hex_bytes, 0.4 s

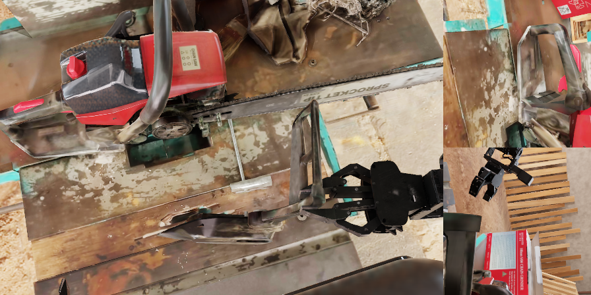R 118 527 87, -100 8 -4, -3 10 99, 15. L -295 650 -11, -2 59 81, 100 0 2, 107. Camera 758, 0 96 30, 100 0 0

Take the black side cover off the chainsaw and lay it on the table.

773744A89650889AEBFFF800800800800800800000
